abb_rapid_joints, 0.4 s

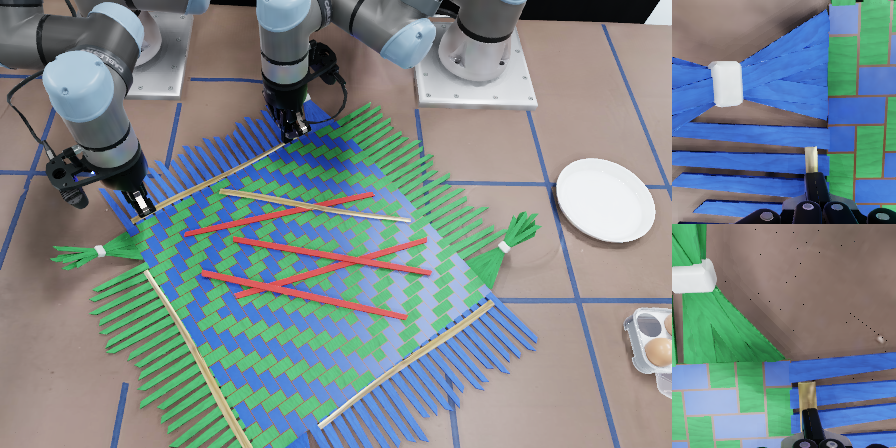R joints 86 -82 136 -145 -90 52, 398 -268 19, -1 0 -100, -83 -56 1, 0. L joints -133 -104 -130 -36 91 -168, 228 -24 19, 0 0 -100, 82 57 0, 1. Camera 870 14 802, -50 6 -87, 1 100 6
T_ROB_R: MoveAbsJ [86.0,-81.6,136.0,-145.1,-90.3,51.7], vmax, fine, tool0;
T_ROB_R: g_MoveTo 0.0;
T_ROB_L: MoveAbsJ [-133.1,-104.0,-129.5,-36.1,90.5,-167.8], vmax, fine, tool0;
T_ROB_L: g_MoveTo 0.6;

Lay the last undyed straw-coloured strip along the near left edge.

T_ROB_R: MoveAbsJ [86.0,-84.6,136.1,-145.2,-90.2,52.0], vmax, fine, tool0;
T_ROB_R: g_MoveTo 27.4;
T_ROB_L: MoveAbsJ [-132.9,-101.4,-129.6,-36.5,90.5,-167.3], vmax, fine, tool0;
T_ROB_L: g_MoveTo 27.0;
